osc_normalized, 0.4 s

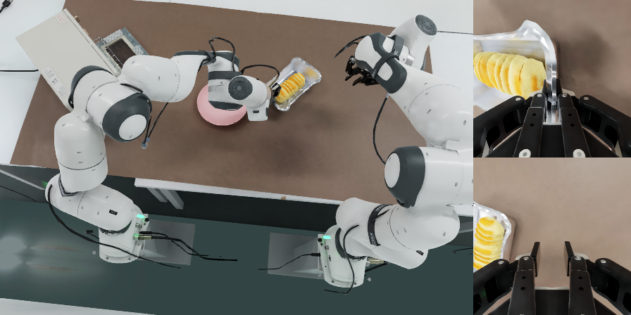R 546 -368 140, 10 24 -97, -38 -89 -26, 30. L 493 -99 31, 39 -35 -85, -61 59 -52, 11. Camera -145 -10 1166, 32 2 -95, 10 -99 1

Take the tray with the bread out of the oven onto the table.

[0.000, 0.000, 0.000, 0.000, 0.000, 0.000, 0.32, -0.002, -0.002, 0.000, 0.007, 0.002, 0.007, 0.75]
